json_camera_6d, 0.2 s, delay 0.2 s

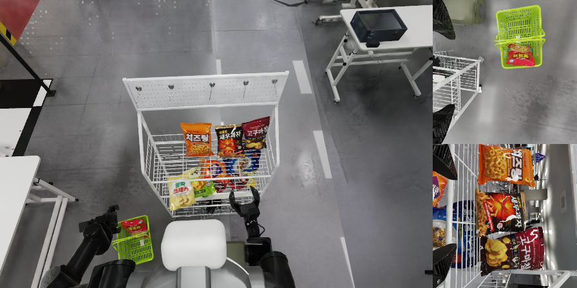R 129 213 1260, -18 -82 54, 98 -13 14, 94. L -554 429 1376, -2 23 97, -19 -96 22, 94. Camera 1269, 1 -48 -88
{"right": {"position": [0.129, 0.213, 1.260], "rotation": [0.048, -0.556, -0.830, 0.982, -0.126, 0.141], "gripper": 0.094}, "left": {"position": [-0.554, 0.429, 1.376], "rotation": [-0.982, 0.176, -0.063, -0.186, -0.957, 0.223], "gripper": 0.094}}

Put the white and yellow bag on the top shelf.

{"right": {"position": [0.129, 0.213, 1.260], "rotation": [0.048, -0.556, -0.830, 0.982, -0.126, 0.141], "gripper": 0.094}, "left": {"position": [-0.493, 0.453, 1.372], "rotation": [-0.997, 0.078, -0.009, -0.079, -0.992, 0.096], "gripper": 0.094}}
